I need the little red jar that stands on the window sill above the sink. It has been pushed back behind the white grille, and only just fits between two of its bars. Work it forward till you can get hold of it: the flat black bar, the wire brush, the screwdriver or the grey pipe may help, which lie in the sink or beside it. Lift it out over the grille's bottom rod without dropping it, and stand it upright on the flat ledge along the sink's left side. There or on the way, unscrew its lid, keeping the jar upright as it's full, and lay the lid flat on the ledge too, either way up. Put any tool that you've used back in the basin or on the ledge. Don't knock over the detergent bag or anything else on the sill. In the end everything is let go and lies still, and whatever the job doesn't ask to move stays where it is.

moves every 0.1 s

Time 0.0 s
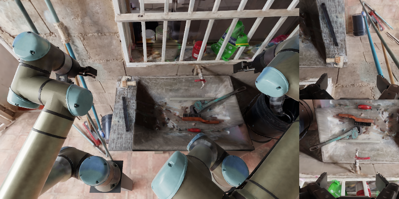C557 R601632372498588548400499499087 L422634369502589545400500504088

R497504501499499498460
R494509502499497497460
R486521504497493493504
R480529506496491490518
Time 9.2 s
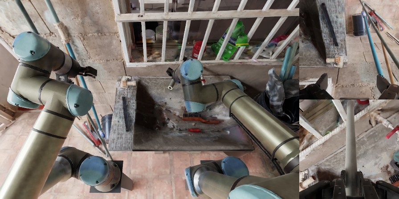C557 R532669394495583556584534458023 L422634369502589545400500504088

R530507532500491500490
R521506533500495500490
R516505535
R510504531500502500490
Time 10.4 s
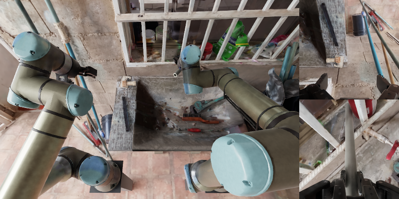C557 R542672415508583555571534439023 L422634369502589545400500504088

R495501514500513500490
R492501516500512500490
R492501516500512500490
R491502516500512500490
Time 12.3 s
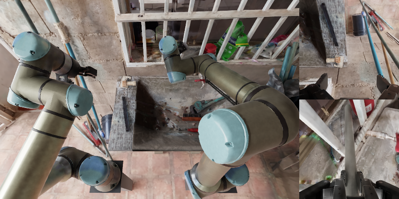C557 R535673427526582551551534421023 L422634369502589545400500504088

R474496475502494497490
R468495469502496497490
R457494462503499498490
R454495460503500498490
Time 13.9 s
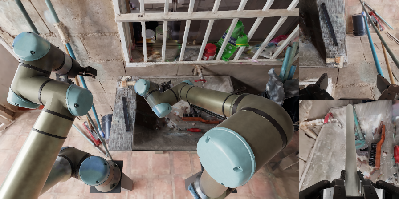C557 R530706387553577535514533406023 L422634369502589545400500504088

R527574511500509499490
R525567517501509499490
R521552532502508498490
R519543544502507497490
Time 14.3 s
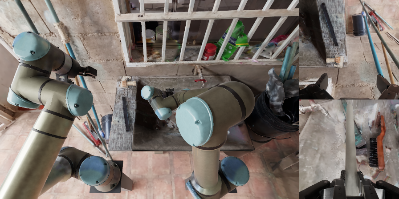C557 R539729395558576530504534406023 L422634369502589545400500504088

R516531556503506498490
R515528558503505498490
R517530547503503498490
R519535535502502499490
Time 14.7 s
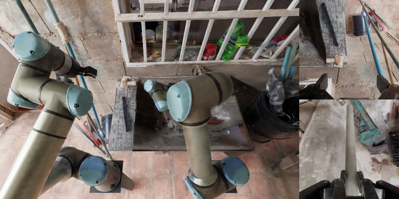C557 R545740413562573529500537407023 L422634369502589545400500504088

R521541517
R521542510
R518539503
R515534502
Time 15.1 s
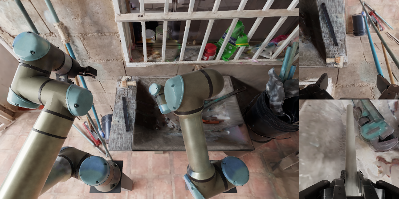C557 R552754417562573529499538407023 L422634369502589545400500504088

R509524501
R507518501
R503510501
R503507501
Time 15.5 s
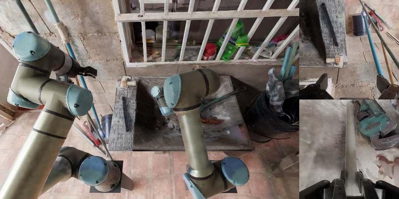C557 R554760417562573529499538407023 L422634369502589545400500504088

R501503500500500500514
R501502500500500500510
R500501500500500500510
hold
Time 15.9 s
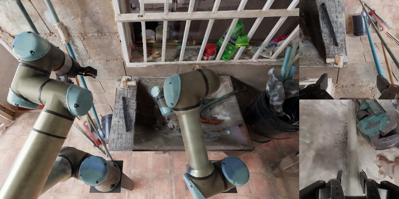C557 R554761417562573529499538407034 L422634369502589545400500504088

hold
hold
hold
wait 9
R499497499
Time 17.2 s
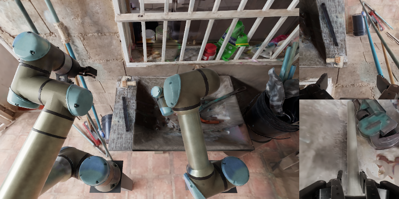C557 R554761418562573529499538407033 L422634369502589545400500504088

R497494499
R494486495499499499500
R491479491499497499500
R488466483497492497500
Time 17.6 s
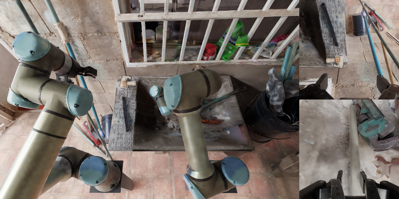C557 R552755416562572530502537407033 L422634369502589545400500504088

R487458478496487495500
R489450474494479492500
R493448473492473491500
R499449475491468489537
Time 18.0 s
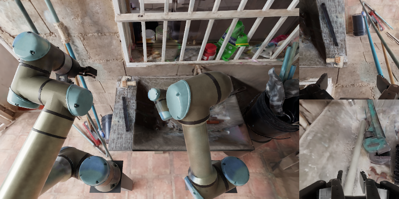C557 R548738407559570541530527409034 L422634369502589545400500504088

R503451478490467489537
R508453481489464488535
R510451481488462487522
R512450482489461486510
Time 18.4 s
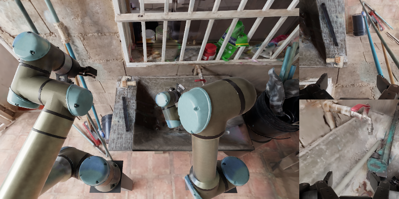C557 R551720400547569556571508430070 L422634369502589545400500504088

R512449483491462486500
R517450489497467488500
R522451494502471490500
R532449502511476493500
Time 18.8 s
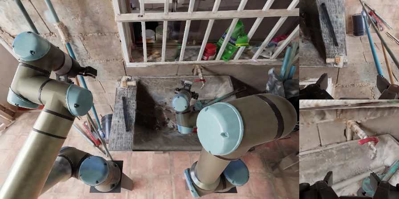C557 R557702396531564570593494465070 L422634369502589545400500504088

R538445508518478495500
R545443515525481498500
R548443519529483500500
R546449525527486501500
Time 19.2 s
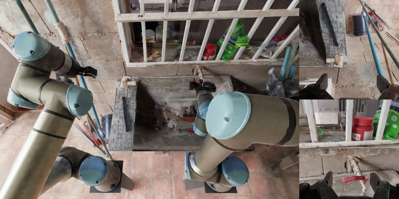C557 R573681402513537592599498487070 L422634369502589545400500504088

R541456529524488501500
R534466539518490501500
R532471546516492501500
R524480552511495500500
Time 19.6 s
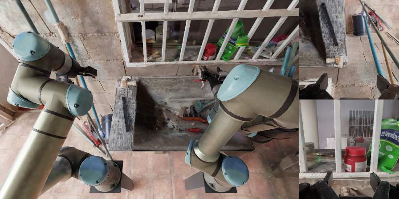C557 R587668416501514599600500499070 L422634369502589545400500504088

R518487553508497500500
R509494545504498500500
R506498536
R502500522
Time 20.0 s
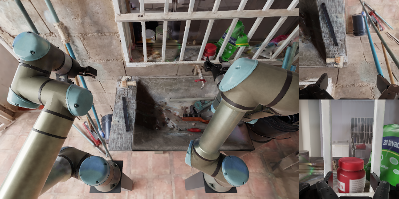C557 R591666432499509600600500501070 L422634369502589545400500504088

R501500516
R500501507
R500501503
hold
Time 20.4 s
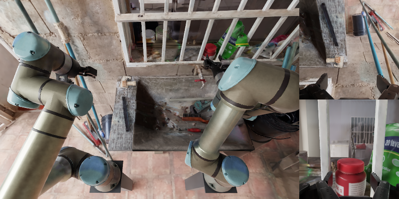C557 R591666435499509600600500501070 L422634369502589545400500504088

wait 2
R499500503
R499500507
R498500514
R498501519
R498500521
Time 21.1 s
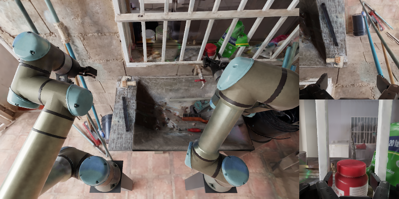C557 R591666440499509600600500501070 L422634369502589545400500504088

R499500520
R499500520
R499501521
R499500518
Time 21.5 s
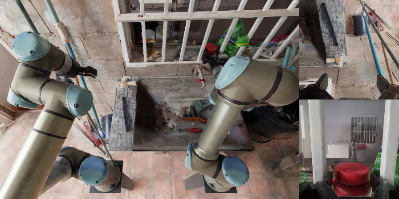C557 R591666447499509600600500501070 L422634369502589545400500504088

R499500515
R499500511
R499500510
R499500506
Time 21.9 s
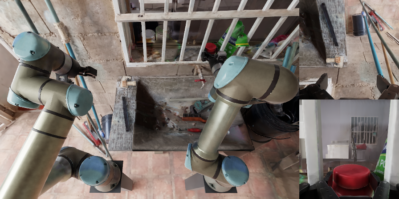C557 R591666451499509600600500501070 L422634369502589545400500504088

R499500504
R500500502500500500460
R500500501500500500460
R499496501500500500460
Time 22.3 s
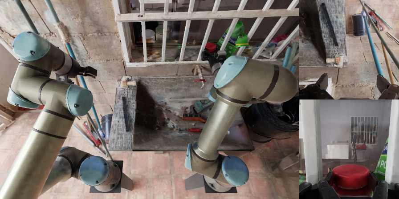C557 R591666452499509600600500501066 L422634369502589545400500504088

R499492500500500500460
R499482500500500500460
R500473499500500500460
R500473499
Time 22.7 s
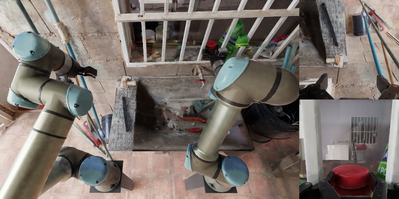C557 R590660451499510600600500501065 L422634369502589545400500504088

R500478498
R501488499
R501493500
R500498500
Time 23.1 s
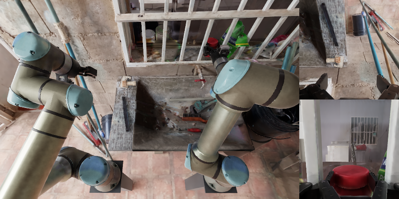C557 R590656451499510600600500501065 L422634369502589545400500504088

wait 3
R500498497
R500499494
R501499485
R501500480
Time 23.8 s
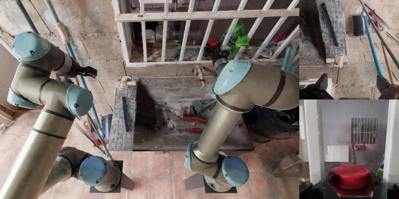C557 R590656448499509600600500501065 L422634369502589545400500504088

R502499470
R502499465
R502499459
R502498458
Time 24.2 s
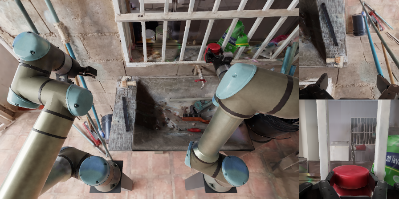C557 R591655435499509600600500501065 L422634369502589545400500504088

R496500455501499500490
R490500453501498500490
R474504456502495500490
R463505459503494500490
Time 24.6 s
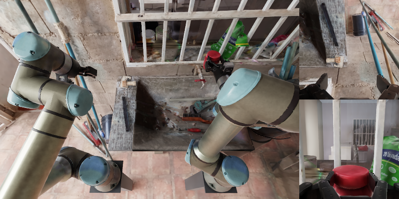C557 R585656419495507600600500505065 L422634369502589545400500504088

R447511467503491500490
R438514471503490501490
R430518480502487501490
R428521484501486501490
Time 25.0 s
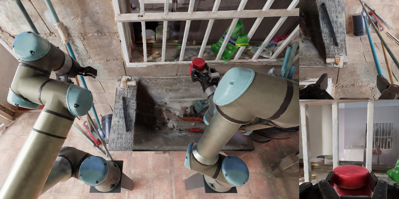C557 R562661410482504598598500519064 L422634369502589545400500504088

R426524489500485500490 L502503503
R425525491500485500490 L504506506498501500500
R425525493500484500490 L509514513496502501500
R425525494500484500490 L513519517494503501500
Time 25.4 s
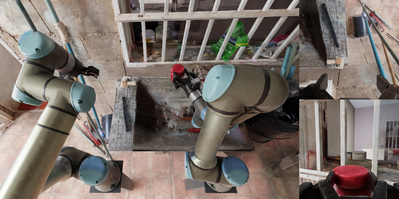C557 R534669407462503593593500538064 L424637372502591542400500505088

R428525494500485500490 L518527525493503501500
R430524495500486500490 L521532530492504501500
R431525497500486500490 L524535534491504501500
R429527499500486500490 L524535533491505501500
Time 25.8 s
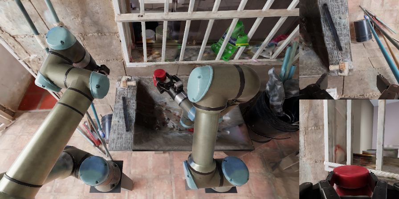C557 R508678406446503584584500554064 L432648382502594533400499510088

R429529502500487500490 L524535533490505501500
R429530503500488500490 L524535533491505501500
R430531505499489500490 L525534534491504501500
R430531506499489500490 L525535533491504501500
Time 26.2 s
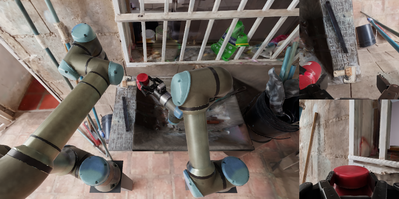C557 R482689408434503575575500566064 L441661394502598521401499516088

R437532507499490500490 L524534533490505501500
R444533507500491500490 L524535533490505501500
R458535507500494500490 L524535533491505501500
R468535507500496500490 L524535533491505501500
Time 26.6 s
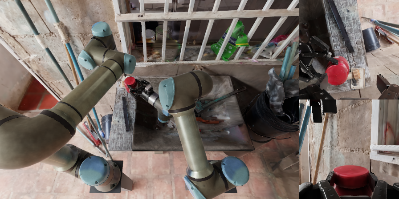C557 R463700411427503568568500574064 L450674406501600509402499522088

R483532506 L521531530492504501500
R490528505 L519527526492503501500
R497521503 L513519517495502501500
R498517501 L510513512497502501500
